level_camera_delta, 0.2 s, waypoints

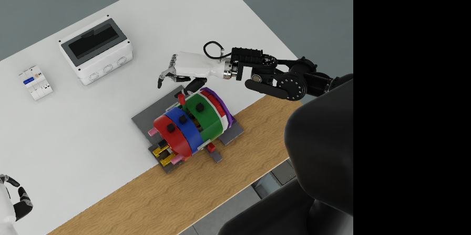R -21 957 521, -51 44 -74, -76 -64 14, 50, tips -114 107 152, -126 177 164, -106 114 121, -122 112 104, -143 110 95. L -343 884 244, 30 61 73, -66 -42 62, 3, tips 48 122 185, 51 163 195, 52 125 145, 71 130 131, 93 133 126. Camera 1173, 0 91 42, 100 0 0

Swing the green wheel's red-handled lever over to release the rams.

R530486459500501501506t500501500i500499500 L500499500500500499498t500500500i500500500
